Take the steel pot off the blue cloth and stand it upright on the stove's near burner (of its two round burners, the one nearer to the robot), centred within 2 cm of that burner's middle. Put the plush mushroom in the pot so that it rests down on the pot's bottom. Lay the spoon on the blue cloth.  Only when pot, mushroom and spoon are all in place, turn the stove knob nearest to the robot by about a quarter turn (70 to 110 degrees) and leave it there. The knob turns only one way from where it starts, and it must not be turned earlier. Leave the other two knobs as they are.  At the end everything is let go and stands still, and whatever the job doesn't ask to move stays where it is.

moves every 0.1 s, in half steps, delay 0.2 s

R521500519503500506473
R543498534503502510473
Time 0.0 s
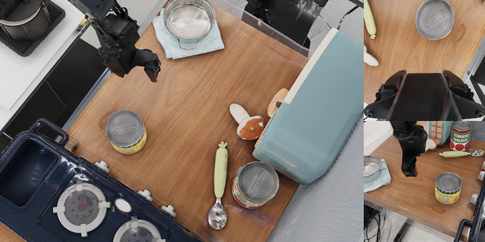C573 R483676326522596486593475475050

R557498548506498515484
R562494552506496515500
R562494552506496515500
R543496534503496510500
R541504535503496510500
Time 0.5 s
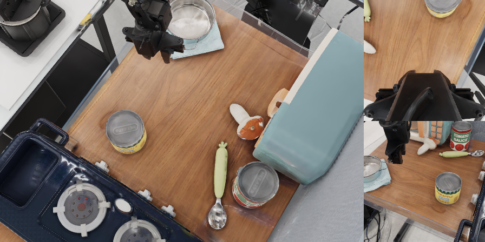C573 R493676336510599493595488472029

R546506542506502513500
R558508550508500515500
R542506537506498511500
R540516537506500511500
R542518539508504511500
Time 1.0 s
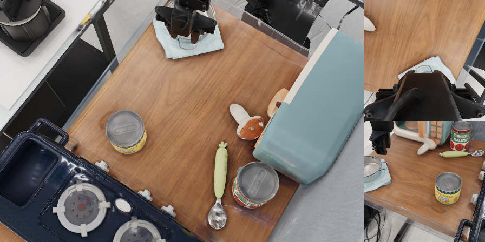C573 R503677346498600498597501475029

R544520540507502509500
R535518533505500509500
R525510521503502506500
R518512516
R516512510
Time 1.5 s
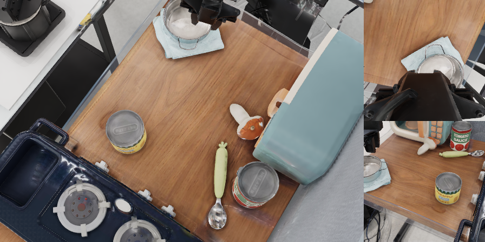C573 R511682354489599503596512475029

R516510510
R513508508
R513506506
R515506506
R517506506
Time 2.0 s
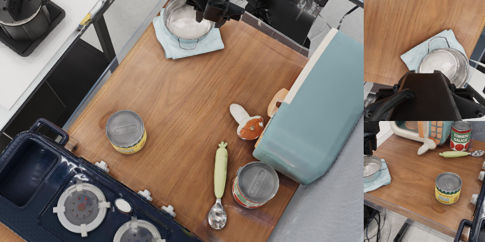C573 R513685356486599503596514474029

R515506506
R512500502
R508498499
R508494497
R508494497
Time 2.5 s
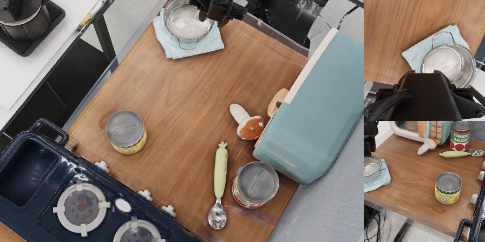C573 R514687358486599503596515475029

R508494497
R508494497
R506494497
R504496497
R504496499
hold
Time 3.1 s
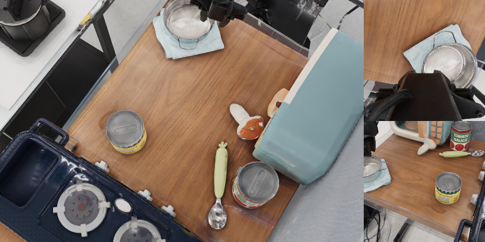C573 R515687358487599503596513474029

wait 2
R495524497
R490548497498498502500
R488554498
R482560501499498506500
R486536500499498504471
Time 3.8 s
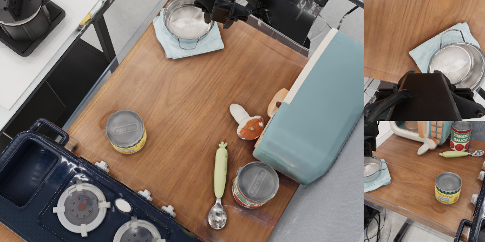C573 R516691358491600503596509473029

R486518500499498506471
R492508499499498504485
R492508499499498504492
R492508499501498504492
R492508499501498504492
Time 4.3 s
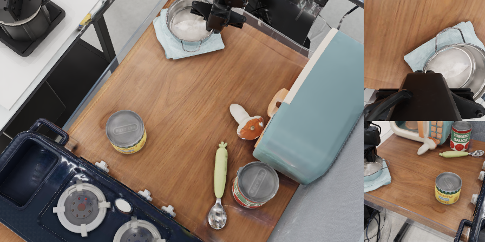C573 R515695358491600503596510473009

R492476489
R492444483498500500492
R493430477
R494422475
R495448480
R500474486
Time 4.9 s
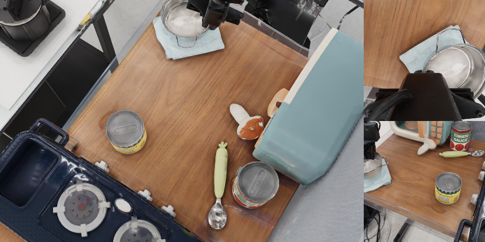C573 R512688356487599504595514474008

R503486492
R501488492
R501490492
R501490494
R502494498
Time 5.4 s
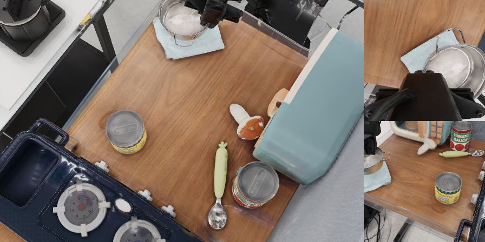C573 R512685355489599503596512473008

R502496500
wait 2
R485500478500494500492
R467502454498488500492
R460496435498486500492
R456498432498486502492
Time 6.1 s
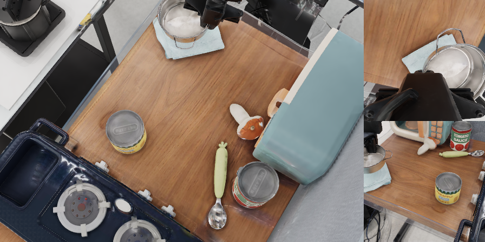C573 R510683351489599502597512479008

R456494432498486502492
R467498452498492502492
R467496454498492502492
R462494447499484504492
R457490437499484504492
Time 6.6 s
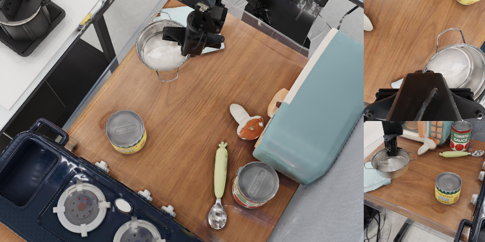C573 R502682338487599500599513494008

R467492452498492502492
R467492452498490502492
R462492445499482504492
R459490437499482504492
R467494454500492502492
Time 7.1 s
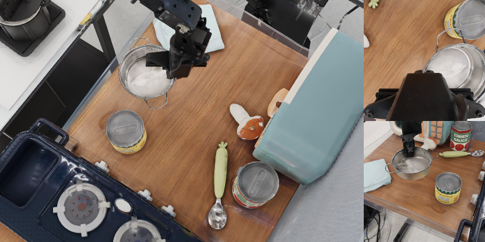C573 R495679324487599495598514511008

R467500454500492502492
R466504442498482502492
R462504431496480503492
R471504450498490500492
R469510452500492502492
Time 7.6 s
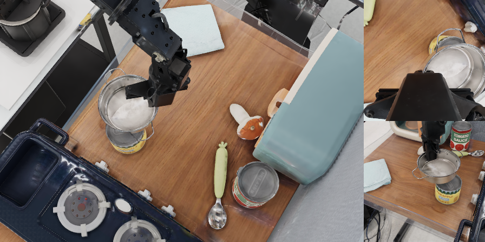C573 R487677311486599492595516528008

R466512442498484502492
R458512433498482502492
R469510450498490502492
R469512450498492502492
R468516442498484502492
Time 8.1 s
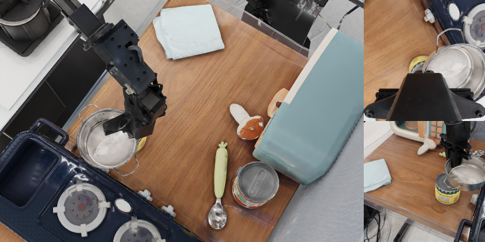C573 R479678299486598490590517539008

R460518433498484502492
R469514452498492502492
R474518457498494500492
R476518457500490500492
R474520459500492502492
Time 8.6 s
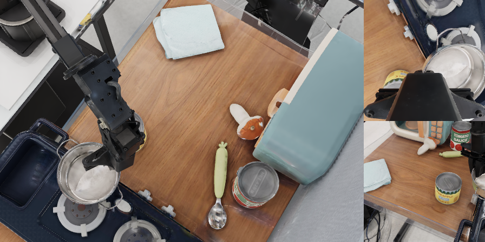C573 R472680288487598487583518552008

R477518465500494502492
R484516472500494500492
R489512479
R492516487
R497518492
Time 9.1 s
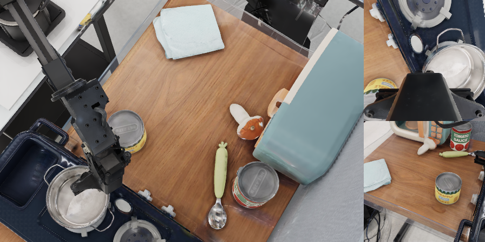C573 R468683281487598486580519557008

R497520494
R497522496500498500492
R497522496
R498522498502498502492
R498518500502498502518
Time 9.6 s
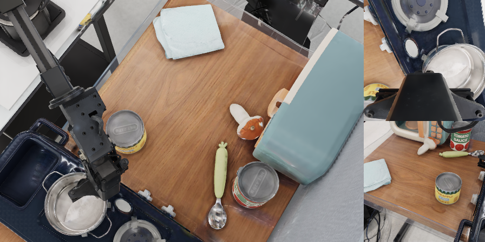C573 R467685279488598485580519557008

R498512502502498502518
R498512502502500502514
R498512502
R498512502
R498512502
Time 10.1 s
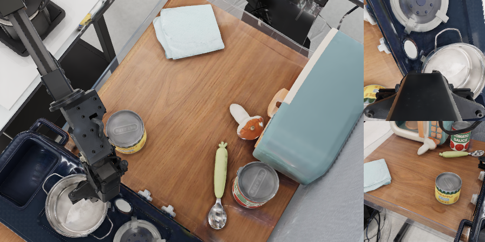C573 R467686278487598485579519558025

R500510502
hold
hold
hold
hold
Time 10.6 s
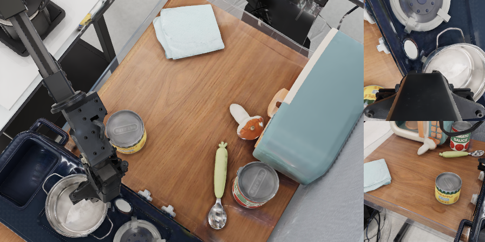C573 R467687278487598485579519558025

R508470503
R515442506500500498500
R526420512
R535406517497502494500
R557428532499500492513
R570454541501498490513
R569472543503496492508
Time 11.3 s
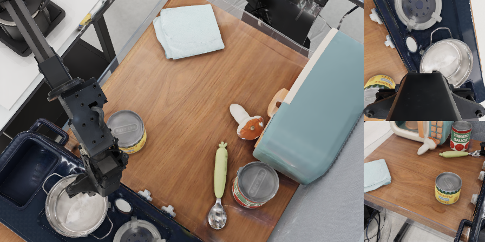C573 R470673281485598486580520556031

R571486544503496493500
R573498546503496493500
R574506550505496493500
R574508552507496493500
R574510550507496493500
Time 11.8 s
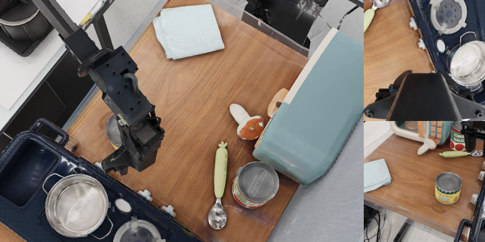C573 R485671289491599487581515556038

R574512550505496495500
R572514552507496495500
R575512556507496493500
R570512555507496495500
R570516555507496495500
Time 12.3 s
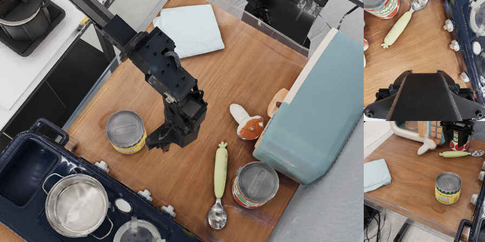C573 R500674299495599490582509557038

R572518552505496493500
R570520551505496493500
R568526551505496493500
R559530544505498495500
R552528537505498495500
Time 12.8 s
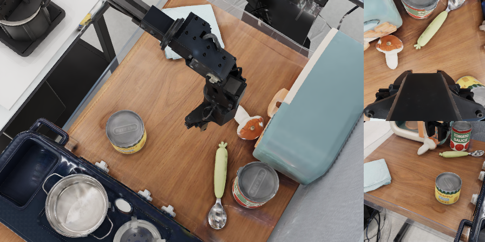C573 R515678309499600493582505558038

R541522531506498497500
R532514526
R525514521
R521512519
R519514518504498497500
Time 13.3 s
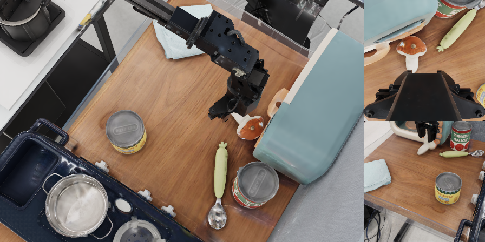C573 R522683313500600495581503558038

R518510516
R516510516
R516510516
R518510516
R516504514
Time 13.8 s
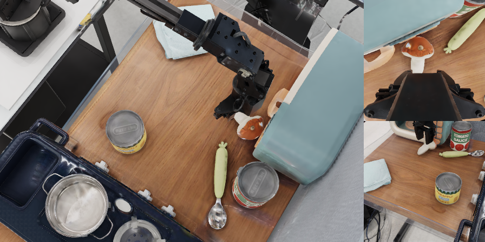C573 R525687315500600496581502559038

R510500513
R510496511
R508496511
R508498511
R508496511
R507496507
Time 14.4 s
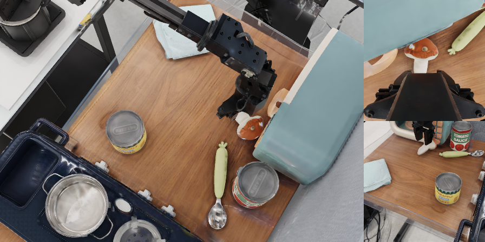C573 R525688315500600496581502559038

R505498503
hold
hold
hold
R498520500
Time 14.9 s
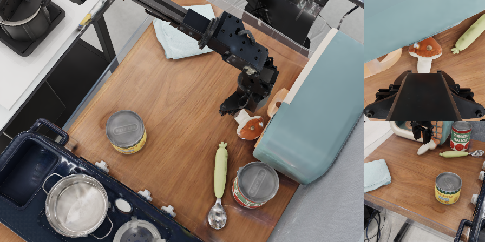C573 R526687316501600497581501559038

R496540501500500502500
R494552499
R490560497
R489556495
R489548492501502504500
R489530493501502504473
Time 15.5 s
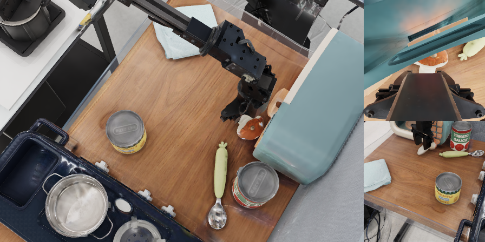C573 R528696316503600496581500559038

R490516499501500504473
R492506497500500502485
R491506495500500502495
R492506497500500502495
R492506497500500502495
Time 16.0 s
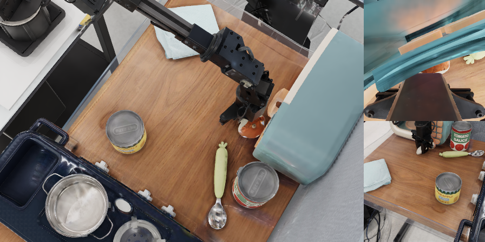C573 R528699316503600496581500559017

R490472503500500502505
R487440510
R484430514
R488422516
R492452513
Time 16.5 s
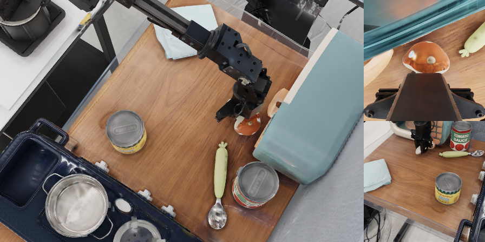C573 R525692317501600497581501559017

R497478505
R501494504
R501498504
R501498504
R501496504
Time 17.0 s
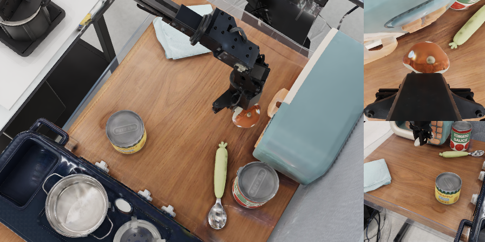C573 R524688317502600496581500558017

R501498504
R501498504
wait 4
R477494481
R456488462500500498500
R467488468
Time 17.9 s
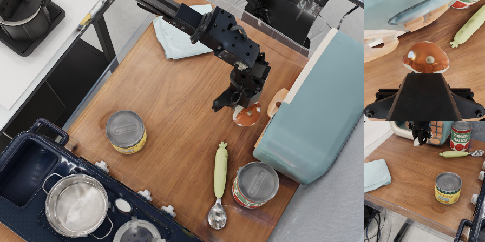C573 R521688318500600497580501560016

R460484457497506496500
R447482455
R437478454
R454482460497506496500
R454480460499506496500
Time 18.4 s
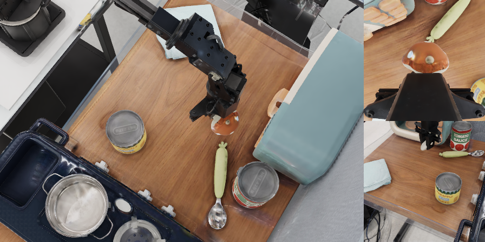C573 R510684310501600497581501559016

R446478459
R437476454500504500500
R452482462500506500500
R452482462500506498500
R444480459
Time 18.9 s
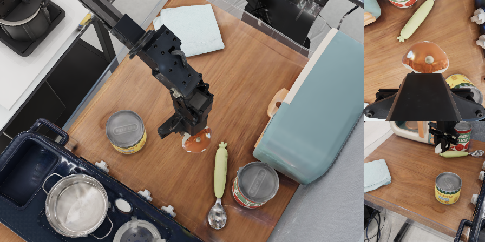C573 R500680303502600496581501558016

R435474453502506498500
R453482464500508498500
R448486463500508498500
R442488460
R433486453
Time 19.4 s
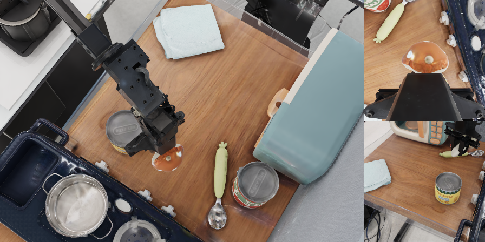C573 R489676295502600496581501558016

R448488463500508498500
R448494463500508498500
R442494460
R432496451
R448496463502508498500
